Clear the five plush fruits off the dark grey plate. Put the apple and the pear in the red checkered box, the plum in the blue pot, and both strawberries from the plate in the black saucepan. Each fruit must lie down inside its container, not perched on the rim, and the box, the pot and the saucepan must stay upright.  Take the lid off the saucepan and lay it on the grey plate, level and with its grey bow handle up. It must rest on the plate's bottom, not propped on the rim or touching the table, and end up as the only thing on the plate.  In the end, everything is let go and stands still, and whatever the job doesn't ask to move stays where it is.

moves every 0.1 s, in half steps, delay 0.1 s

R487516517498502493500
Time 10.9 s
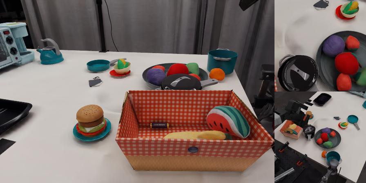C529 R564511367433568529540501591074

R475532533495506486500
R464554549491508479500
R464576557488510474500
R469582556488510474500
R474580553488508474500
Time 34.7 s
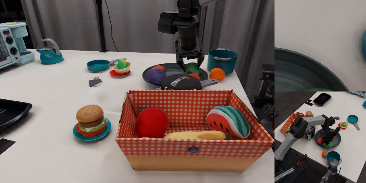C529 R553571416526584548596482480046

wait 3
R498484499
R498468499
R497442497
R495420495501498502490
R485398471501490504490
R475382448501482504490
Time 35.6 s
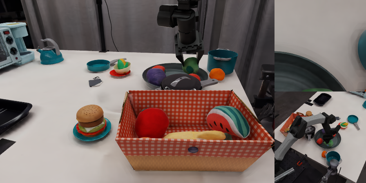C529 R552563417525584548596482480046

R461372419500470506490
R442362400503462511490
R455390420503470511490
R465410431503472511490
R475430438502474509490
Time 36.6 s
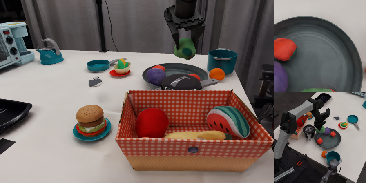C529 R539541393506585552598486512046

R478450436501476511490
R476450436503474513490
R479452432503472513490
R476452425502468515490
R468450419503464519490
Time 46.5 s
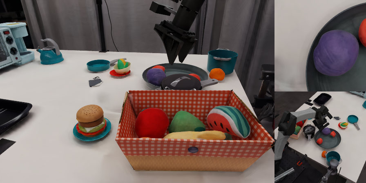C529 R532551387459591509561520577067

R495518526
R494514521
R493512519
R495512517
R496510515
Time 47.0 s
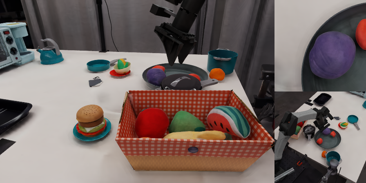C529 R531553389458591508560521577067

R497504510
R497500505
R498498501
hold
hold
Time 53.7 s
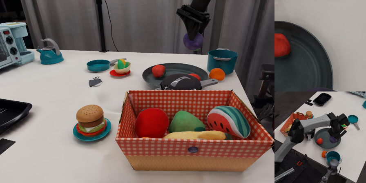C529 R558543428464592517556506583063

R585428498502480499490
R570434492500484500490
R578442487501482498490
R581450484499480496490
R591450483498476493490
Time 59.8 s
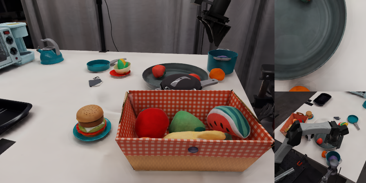C529 R575546425463593497507506600075

R464456433501476511500
R467470429498476508500
R464476426499476510500
R457474414499472510500
R462470432503478511500
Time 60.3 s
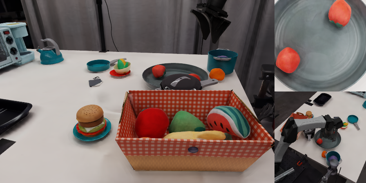C529 R566542411459590488489508599075

R455468434506476516500
R458474433506476516500
R453478426506474518500
R459478446508480517500
R458480441508478519500
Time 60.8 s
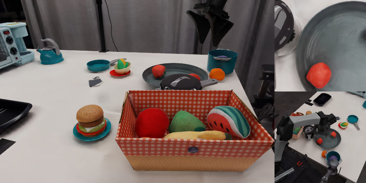C529 R559541397457588480474509596075

R459484437507476520500
R460488432507474520500
R461486442508478519500
R466488450508480519500
R471488461508484519500
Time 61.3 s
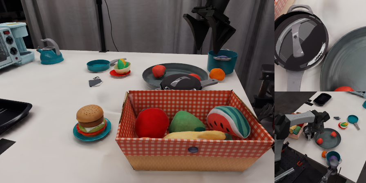C529 R555543386456586474461508592075

R477490463508484519500
R476488467508486519500
R477486469508486517500
R479482476506488516500
R481482478507490514500
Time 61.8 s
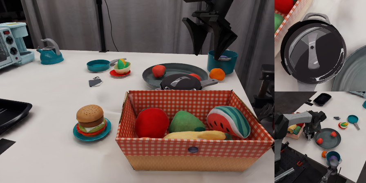C529 R552545379454584470453506588075

R485484479507492514500
R485484477507492514500
R485484477505490514500
R486482484505492512500
R486480490505494512500
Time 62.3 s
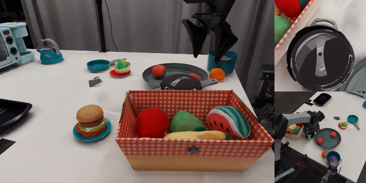C529 R551546376453582468450505587075

R490482491506496510500
R491482494506496510500
R491482494506498508500
R494482492506498508500
R493484494504498507500
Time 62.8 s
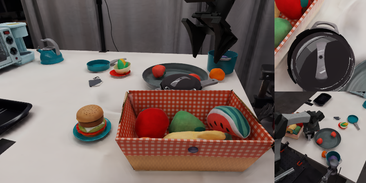C529 R551545376452582468449504586075

R496488499503498505500
R498496501
hold
hold
R480506489500502500464
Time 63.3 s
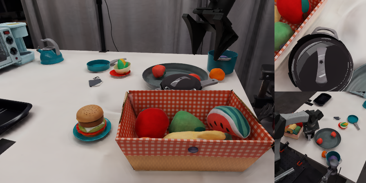C529 R550543375450581469448501586075

R461508477500502500464
R437510465500502500477
R423516461499506498500
R426518476499510496507
R429530485502512494500
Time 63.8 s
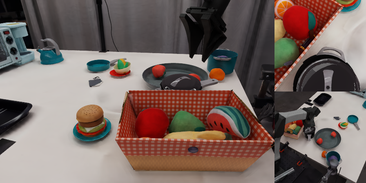C529 R541542367449579467445499583039

R440536490502514492500
R452536495502514492500
R466544503502512492500
R480548513504512493500
R487546517504512493500
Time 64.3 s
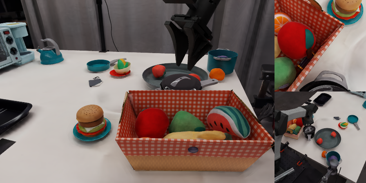C529 R531546363448579467446500584039

R495548517504510493500
R502554515503508490500
R509560513501508488500
R509556513501508488500
R510554515501508488500
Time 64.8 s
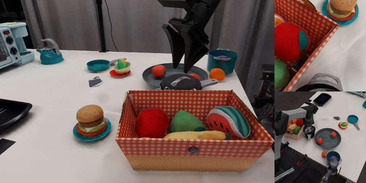C529 R530548363446578468447498585039

R510554515501508488500
R512558516501508488500
R513556514501506488500
R511550513501506488500
R509544513501506488500
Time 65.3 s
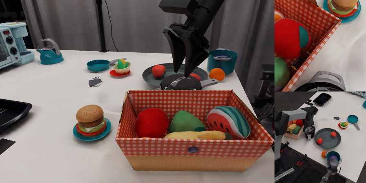C529 R531551363446578468447498585039

R507540514501506488500
R509540513501506488500
R509540513501506488500
R507532512501506490500
R505518512502506494500
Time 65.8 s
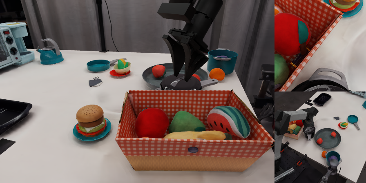C529 R531555363449580468447500585039

R504504509
R500498506
hold
hold
hold
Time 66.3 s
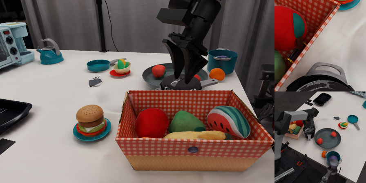C529 R532556365450581470449500586039

R500498500500500500462
R500498500500500500462
R500498500500500500476
R501498498500498500491
R501498498500498500491
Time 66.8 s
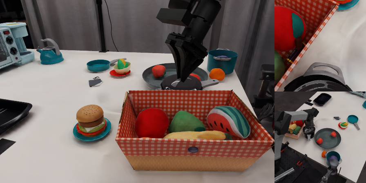C529 R532556365450581470450500586010

R501498498500498500491
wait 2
R501482498
R501468498
R501446498
R501426498
R505414497
R510410494
R519408515498508499491
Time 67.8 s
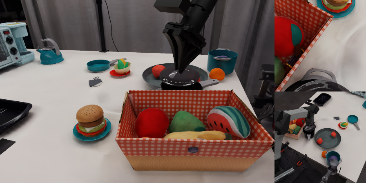C529 R530549366449581471450500586010

R523406537498516499491
R529428563500520500491
R531450579500522500491
R532472581499522498491
R528484551497516495491
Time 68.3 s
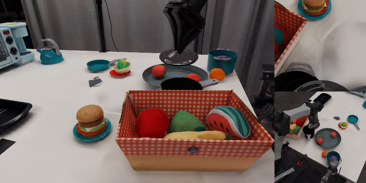C529 R532538379445580477460499592010

R522496549499512496491
R523514554497512495491
R526524565496512493491
R521522553495510495491
R524524556497508495491
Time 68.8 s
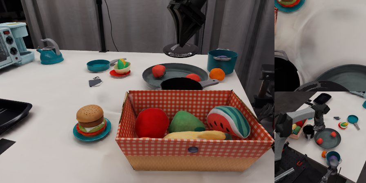C529 R536539393443580484471499596010

R523526554497506497491
R524528564499506498491
R516524548
R518530548498504499491
R516534548498502501491
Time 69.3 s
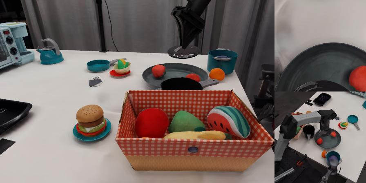C529 R541544404444582487478500597010

R518540558499504504491
R510532548
R502540546500502506491
R494550540502500509491
R492562539502500509491
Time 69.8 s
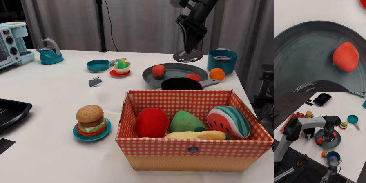C529 R547552414445583491484501599010

R486572523500498508491
R485572510498498506491
R481554501498496506491
R475542493498496508491
R472534488500496508491
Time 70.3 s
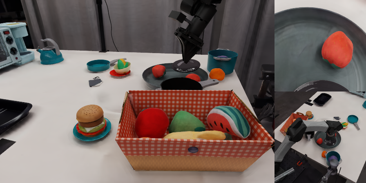C529 R547563418445583492486500599010

R473534487498496508491
R477530486497496505491
R477528484497496505491
R477526479495496505491
R477528477495496503491
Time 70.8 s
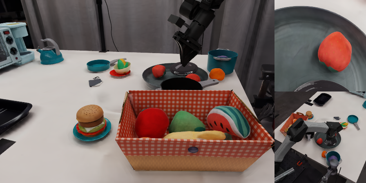C529 R546566419443582493485498599010

R478530475495498503491
R479532476495498503491
R481530478495498503491
R484524483495498503491
R487520486
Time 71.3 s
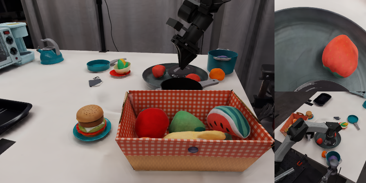C529 R544569417443582493485498599010

R490518485
R490518485
R490518483494498500491
R490518483494498500491
R492516483494498500491
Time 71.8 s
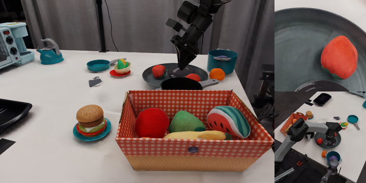C529 R543570417443582493485498599010

R493508486
R494500492
R497496497
R498496501
hold
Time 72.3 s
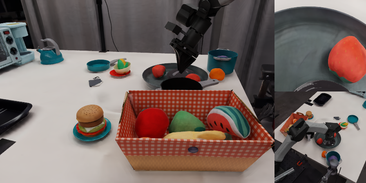C529 R542572415443581490484501599010

hold
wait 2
R499498502502500501521
R501498502502500501521
R501498502502500501520
hold
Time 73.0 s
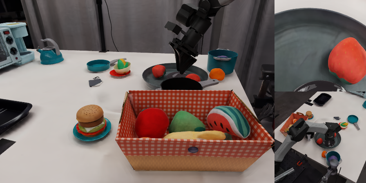C529 R542571415442581490484500599032

hold
hold
hold
R502496501
R499494502
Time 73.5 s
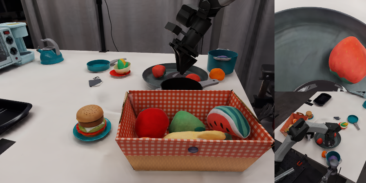C529 R542572415442581490484501599031

R499494502
R499494504
R499494502
R499494502
R499494502
R499494502
R499478502
R499460502
R499432502
R499406502500502500500
R504394493499518498500
R509396482498532493500
R523422461493546486500
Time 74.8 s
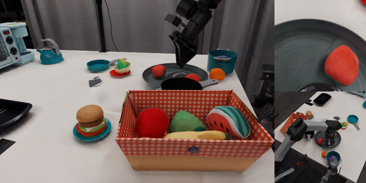C529 R541563416441580492487500599031

R534452443491552481500
R549482426488556476500
R552492427490560477500
R553490433495562480500
R549482440500562485500
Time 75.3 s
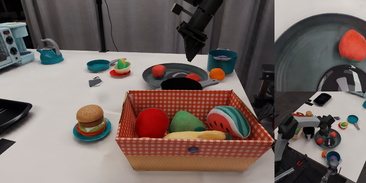C529 R549555400451587504518506598031

R531478467504548493500
R527480476507544498500
R526486480507542498500
R532492473505540497500
R522490481507532498500
